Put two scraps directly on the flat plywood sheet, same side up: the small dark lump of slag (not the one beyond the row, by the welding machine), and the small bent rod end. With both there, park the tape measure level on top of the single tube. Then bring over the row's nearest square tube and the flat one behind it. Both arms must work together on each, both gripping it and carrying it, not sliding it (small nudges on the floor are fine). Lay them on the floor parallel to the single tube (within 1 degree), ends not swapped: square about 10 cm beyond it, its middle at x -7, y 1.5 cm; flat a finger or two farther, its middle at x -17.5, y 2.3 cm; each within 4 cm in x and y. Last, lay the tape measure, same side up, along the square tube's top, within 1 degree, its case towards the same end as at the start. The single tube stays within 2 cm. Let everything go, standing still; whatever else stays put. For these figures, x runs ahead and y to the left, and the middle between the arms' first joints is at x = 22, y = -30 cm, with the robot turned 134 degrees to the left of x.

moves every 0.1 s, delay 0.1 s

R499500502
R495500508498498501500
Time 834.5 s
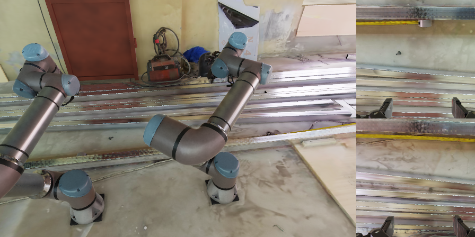C539 R554648513492587549402501482087 L365650483495588548401502486088

R488501518497496502500
R479503530494493502500
R467506544492490503500
R452512557490487503500
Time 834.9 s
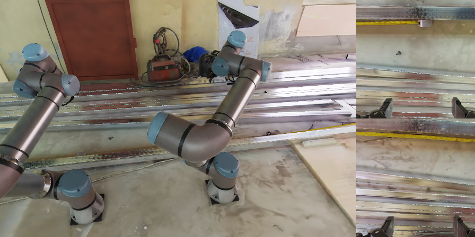C539 R550649518489588546402499478087 L365650483495588548401502486088

R434520568488485503500
R413531577486483502500
R389544581484481500500
R407538563488485499500
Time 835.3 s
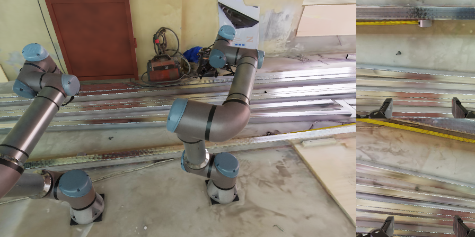C539 R534654534481592534406494466087 L365650483495588548401502486088

R387550560487484498500
R414539541491488498500
R387553539490486497500
R412542527493489497500
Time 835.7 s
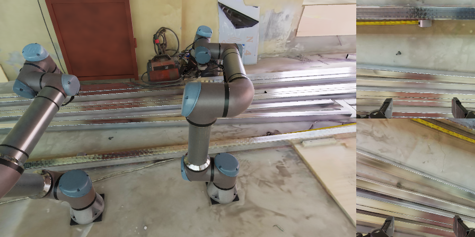C539 R510665548479595522411491455087 L365650483495588548401502486088

R380560525491487495500
R405547516493490496500
R372567509492487494500
R400553504494490495500
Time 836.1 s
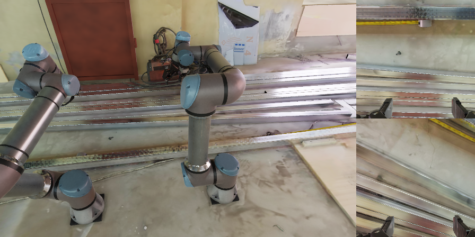C539 R485677553481597514416491447087 L365650483495588548401502486088

R369573493493487493500
R398558491495490495500
R371577476495487493500
R401560478496490495500
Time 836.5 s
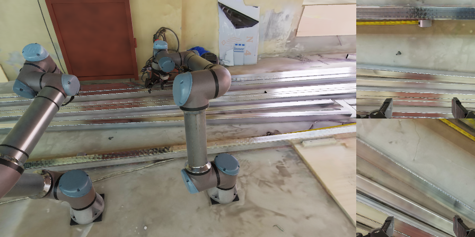C539 R457693551485599507421492440087 L365650483495588548401502486088

R378579461496488493500
R407561468497491494500
R388577451497489493500
R416559460498492494500
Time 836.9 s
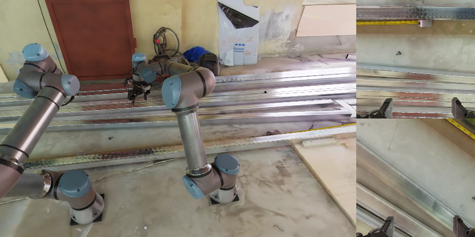C539 R428712542491600502427495432087 L365650483495588548401502486088

R403573444498490493500
R428555456499492495500
R420565444499491494500
R421568438499491494500
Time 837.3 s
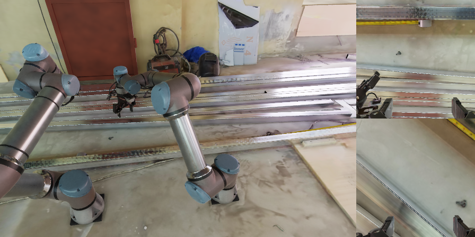C539 R410725532495600501431497428087 L365650483495588548401502486088

R426566437499492494500
R440555446500493495500
R460538462500495497500
R476523477500497498500
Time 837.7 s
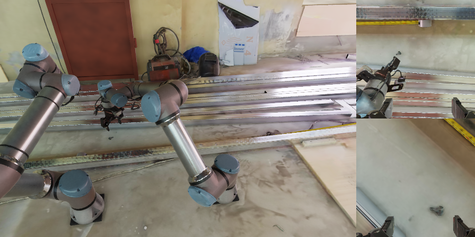C539 R394740517500600500436500423087 L365650483495588548401502486088

R487512487
R494506494
R497503497
R498501499
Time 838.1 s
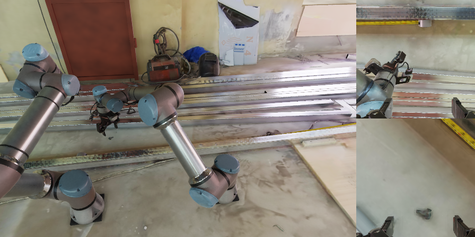C539 R391742514501600500437500422087 L365650483495588548401502486088

hold
hold
hold
hold
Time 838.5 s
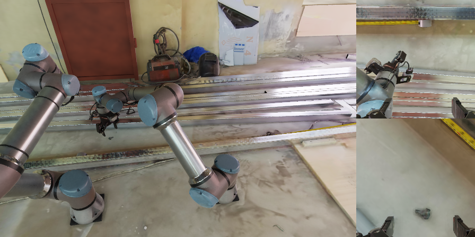C539 R391743514501600500437500422087 L365650483495588548401502486088

hold
R499508500
R497524501
R495531502
R496528501
R498521500
R499512500
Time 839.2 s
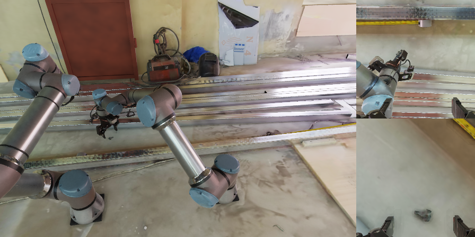C539 R390749515501600500437500422087 L365650483495588548401502486088

R500507500
R500504500
R500502499
hold
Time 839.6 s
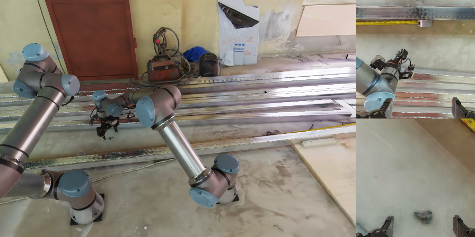C539 R390750515501600500437500422087 L365650483495588548401502486088

hold
hold
hold
R500500500500500500460
R500501501500500501460
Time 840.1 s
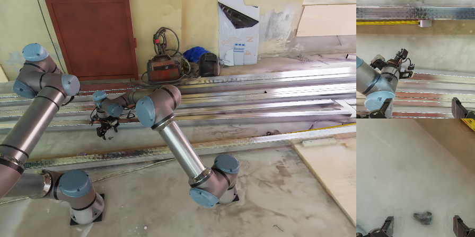C539 R390751515501600500437500422087 L365650483495588548401502486088

R500502501500500501460
R500503501
R500503501500500500464
R500503501500500500479
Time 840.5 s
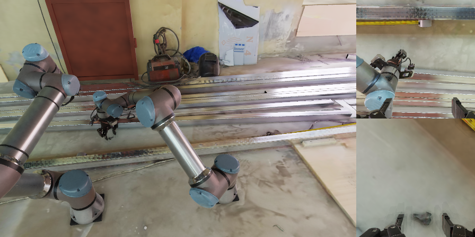C539 R390751514500600500437500422048 L365650483495588548401502486088

R501504501500500500491
R501505501500500500491
R501504501
R501505501
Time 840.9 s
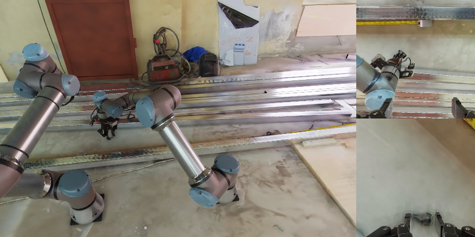C539 R390752514500600500437500422039 L365650483495588548401502486088

R500505501
R500505501
R500505501
R501504501
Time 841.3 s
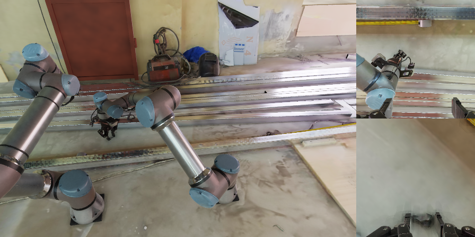C539 R390753514500600500437500422039 L365650483495588548401502486088

R501504501
R501504501
R500500500
hold
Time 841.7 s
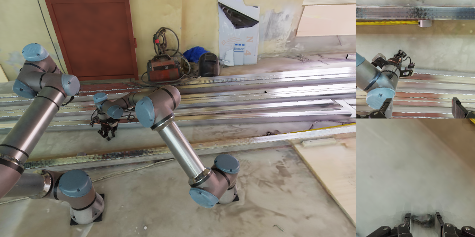C539 R389753514500600500437500422039 L365650483495588548401502486088

R500499500
R500498500
R500497500
R500497500
R500498501
R500499501
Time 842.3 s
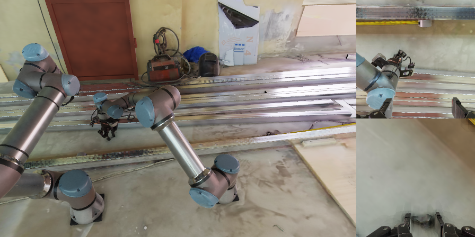C539 R390753514500600500437500422039 L365650483495588548401502486088

R500500502
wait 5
R501500501500500500462
R501499501500500500462
R500499501500500500462
hold
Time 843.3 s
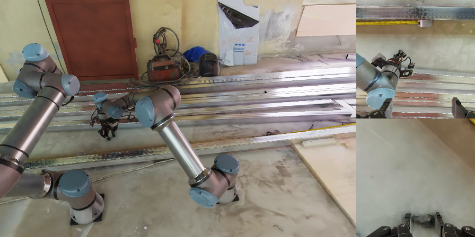C539 R389753515500600500437500422030 L365650483495588548401502486088

R501500500500500500471
R501500499500500500471
R500500499500500500471
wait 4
R500491499
R500482499
R501463499
R501444500
